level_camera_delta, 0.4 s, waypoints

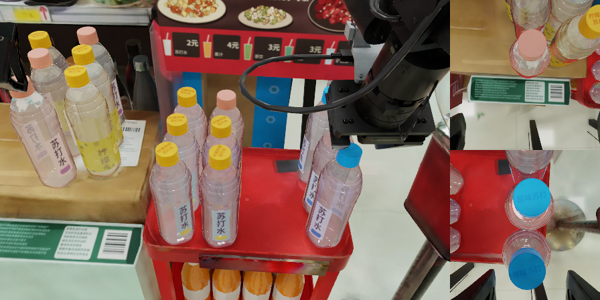R 171 326 356, 3 92 38, 100 -3 -1, 52. L -282 245 362, 0 88 47, 100 -1 2, 98. Camera 551, 1 70 72, 100 -1 0

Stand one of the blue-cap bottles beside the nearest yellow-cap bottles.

R496527505502497503501 L500500500500500500501
